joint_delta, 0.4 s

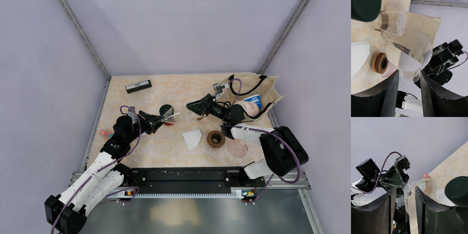R joints 25 87 35 76 -41 62, 285 -23 282, 34 89 31, 73 -5 -68, 29. L joints -26 42 29 -2 13 -84, 241 112 227, 75 -61 -26, 18 -19 96, 31. Camera -106 20 854, 50 3 -87, 1 -100 -3

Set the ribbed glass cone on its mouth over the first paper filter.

R499497480500480503501 L342598639243324542469
